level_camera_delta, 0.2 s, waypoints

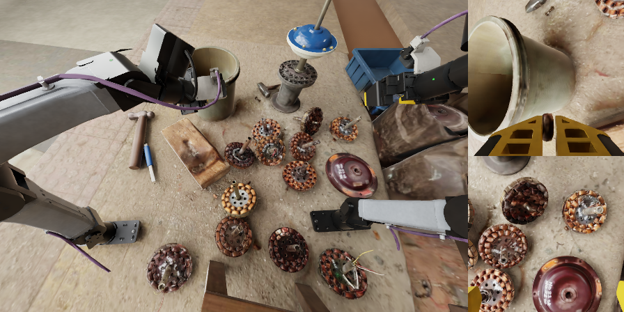R 423 302 332, -2 89 46, 100 -1 7, 93. L -82 345 382, 36 67 65, 20 62 -76, 5. Camera 617, 2 89 46, 100 -3 0

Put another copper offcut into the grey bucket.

R500500500 L505442584505472471495
